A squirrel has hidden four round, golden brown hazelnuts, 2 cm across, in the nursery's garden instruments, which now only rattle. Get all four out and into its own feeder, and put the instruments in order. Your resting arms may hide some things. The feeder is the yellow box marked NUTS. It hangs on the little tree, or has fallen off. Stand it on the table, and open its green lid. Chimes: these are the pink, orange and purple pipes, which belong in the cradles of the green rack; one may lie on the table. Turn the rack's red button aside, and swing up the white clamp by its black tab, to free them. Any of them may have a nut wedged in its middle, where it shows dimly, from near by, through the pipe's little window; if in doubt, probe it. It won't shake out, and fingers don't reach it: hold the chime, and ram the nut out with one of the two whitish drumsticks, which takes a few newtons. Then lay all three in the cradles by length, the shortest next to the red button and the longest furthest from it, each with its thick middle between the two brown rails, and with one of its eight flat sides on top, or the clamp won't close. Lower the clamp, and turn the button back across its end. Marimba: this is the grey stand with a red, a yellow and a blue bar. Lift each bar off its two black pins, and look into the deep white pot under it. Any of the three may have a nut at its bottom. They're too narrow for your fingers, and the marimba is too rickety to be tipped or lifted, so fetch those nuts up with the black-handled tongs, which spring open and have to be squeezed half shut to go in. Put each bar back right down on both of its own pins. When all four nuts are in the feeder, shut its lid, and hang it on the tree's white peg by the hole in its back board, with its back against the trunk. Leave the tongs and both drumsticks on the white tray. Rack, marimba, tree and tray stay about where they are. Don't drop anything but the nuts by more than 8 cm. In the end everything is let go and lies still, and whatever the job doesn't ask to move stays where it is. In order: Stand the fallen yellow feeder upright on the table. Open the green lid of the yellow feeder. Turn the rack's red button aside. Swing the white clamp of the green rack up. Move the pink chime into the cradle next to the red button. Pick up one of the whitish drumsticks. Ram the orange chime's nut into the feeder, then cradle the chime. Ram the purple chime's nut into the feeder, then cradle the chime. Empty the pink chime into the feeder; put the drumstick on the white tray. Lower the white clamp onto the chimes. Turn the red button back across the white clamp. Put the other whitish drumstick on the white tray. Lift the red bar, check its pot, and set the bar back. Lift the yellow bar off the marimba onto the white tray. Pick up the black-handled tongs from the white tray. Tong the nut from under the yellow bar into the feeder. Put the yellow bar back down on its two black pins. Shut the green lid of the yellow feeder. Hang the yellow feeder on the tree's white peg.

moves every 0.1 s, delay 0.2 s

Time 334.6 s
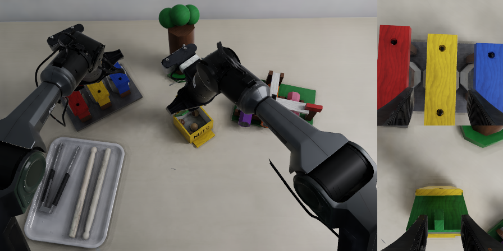C566 R501681350482595525581500559031 L437683367479592534585500553051

R497498498
R498499499
R499499499
hold
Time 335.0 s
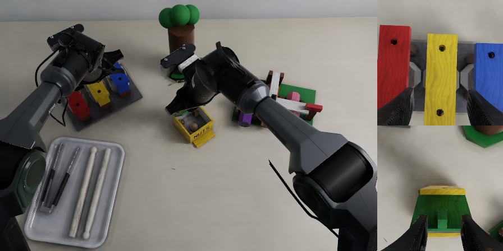C566 R500681349481595525580500560031 L437683367479592534585500553051

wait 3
R499505501497500498500
R499509502496500496500
R499511501495500496500
R499512500495500496500
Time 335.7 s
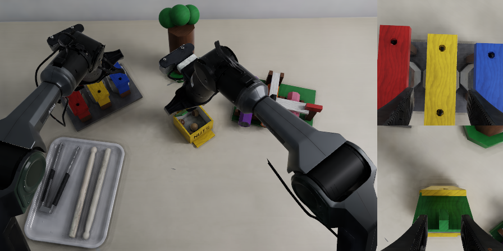C566 R500682349483596523580500560031 L437683367479592534585500553051

R500507500497500497500
R500506501498500498500
R500507501498500498500
R500508502497500498500
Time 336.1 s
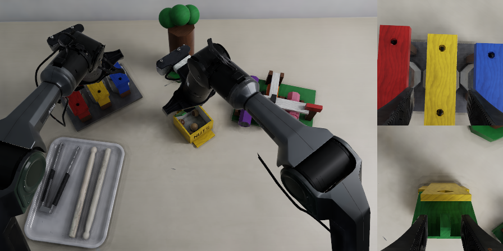C566 R499685349486597518580500560031 L437683367479592534585500553051

R500507502
R501504501
hold
hold
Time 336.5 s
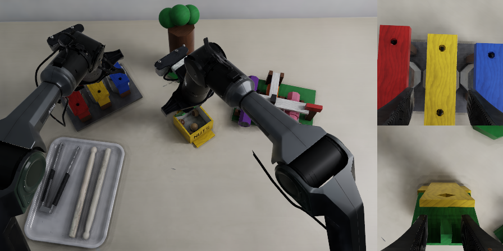C566 R499687350488598516580500560031 L437683367479592534585500553051

hold
R501500500500500500469
R500500500500500500469
R500500500500500500484
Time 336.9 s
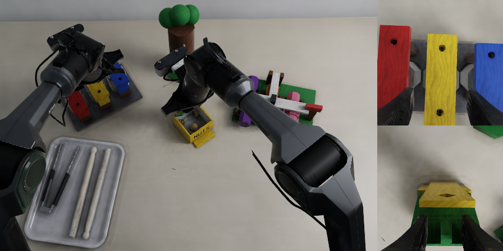C566 R499687350488598516580500560013 L437683367479592534585500553051

R500500500500500500491
R500500500500500500491
R500500500500500500491
R503502498506501505491
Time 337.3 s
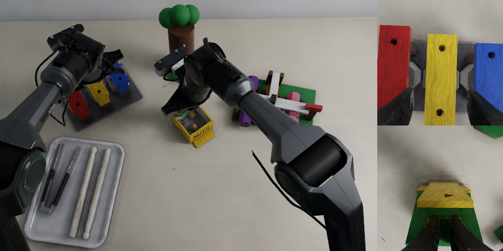C566 R499687350488598516580500560010 L437683367479592534585500553051

R507505495512501509491
R508507494517501513491
R507507493519500514491
R506508493520500514491
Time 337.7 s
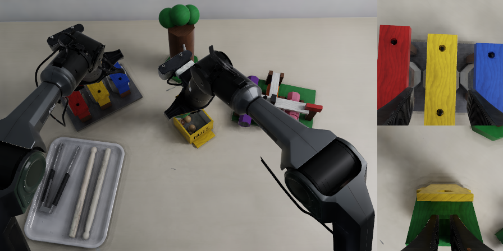C566 R501688348478593528580501560010 L437683367479592534585500553051

R506509494520500515491
R506509494520500515491
R506510494520500515491
R505510494520500514491
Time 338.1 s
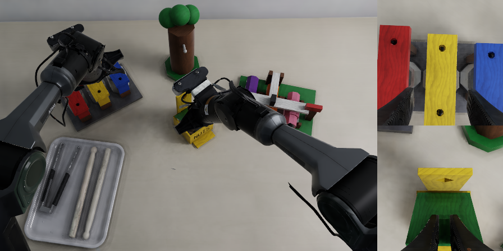C566 R503690345466582545580501560010 L437683367479592534585500553051

R505511494519500514491
R505511494519500514491
R505511493519499515491
R504512494519499514491
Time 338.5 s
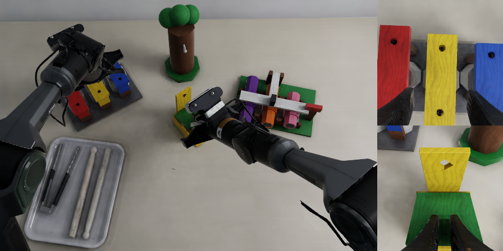C566 R504693344454564562581501559010 L437683367479592534585500553051

R503510495516499513491
R503509495513499510491
R502508495511499509491
R502508495510499508491
